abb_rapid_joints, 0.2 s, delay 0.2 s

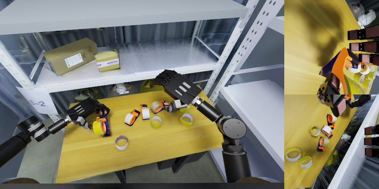R joints 115 -94 -96 -98 -116 -42 116, 583 -130 372, -1 91 -42, 100 -1 -5, 95, tips -33 88 164, 16 190 211, 12 214 185, 12 233 155. L joints 41 58 153 49 -5 41 121, 588 275 142, -25 -94 -24, -93 16 33, 55, tips -41 -87 164, 2 -171 179, -30 -185 151, -32 -186 110. Torso joints 25. Base. Camera 113 -3 932, 67 -1 -75, -1 -100 1
T_ROB_R: MoveAbsJ [115.2,-93.6,-96.4,-97.7,-115.9,-42.0,116.2], vmax, fine, tool0;
T_ROB_R: g_MoveTo 94.9;
T_ROB_R: Set_thumb [-33.0,87.7,163.7];
T_ROB_R: Set_index [15.6,189.9,211.0];
T_ROB_R: Set_middle [11.8,214.0,185.4];
T_ROB_R: Set_ring [11.7,232.5,154.7];
T_ROB_L: MoveAbsJ [41.5,58.0,153.0,49.2,-4.7,40.9,121.3], vmax, fine, tool0;
T_ROB_L: g_MoveTo 54.5;
T_ROB_L: Set_thumb [-40.8,-87.4,163.6];
T_ROB_L: Set_index [1.9,-171.2,178.6];
T_ROB_L: Set_middle [-29.6,-185.4,150.7];
T_ROB_L: Set_ring [-32.4,-186.2,110.0];
Set_torso [25.1];
Set_base [0.0,0.0,0.0];

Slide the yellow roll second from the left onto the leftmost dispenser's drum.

T_ROB_R: g_MoveTo 95.0;
T_ROB_R: Set_thumb [-33.1,87.9,163.2];
T_ROB_R: Set_index [15.3,189.8,210.9];
T_ROB_R: Set_middle [12.0,214.1,185.5];
T_ROB_R: Set_ring [11.4,232.3,154.6];
T_ROB_L: MoveAbsJ [41.7,55.9,153.6,50.6,-4.3,40.9,121.2], vmax, fine, tool0;
T_ROB_L: g_MoveTo 53.0;
T_ROB_L: Set_thumb [-40.3,-87.5,163.9];
T_ROB_L: Set_index [2.5,-168.3,176.1];
T_ROB_L: Set_middle [-29.7,-185.4,150.7];
T_ROB_L: Set_ring [-32.1,-186.9,110.4];
Set_base [0.0,0.0,0.3];
